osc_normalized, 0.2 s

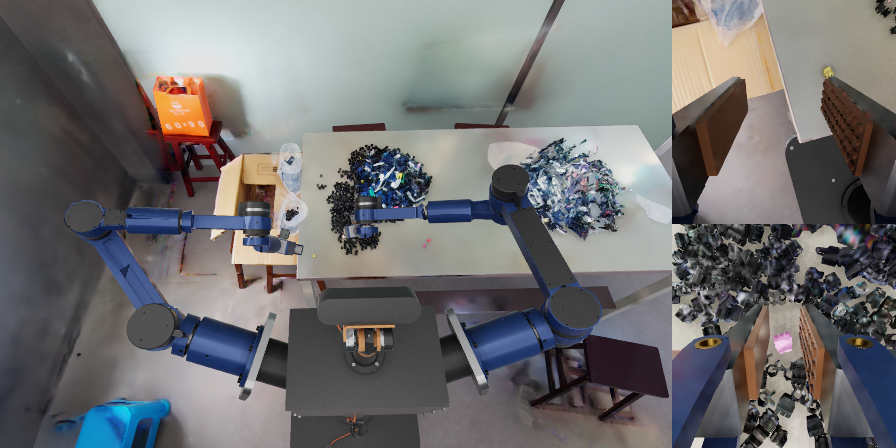R 475 -10 24, 49 8 -87, 17 -99 0, 18. L 349 203 142, 41 -11 -91, -26 -97 0, 44. Camera -177 42 1191, 50 1 -86, -1 -100 -2

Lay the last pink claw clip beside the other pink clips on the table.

[-0.041, -0.008, -0.003, 0.000, 0.000, 0.000, 0.57, 0.000, 0.000, 0.000, 0.000, 0.000, 0.000, -0.19]
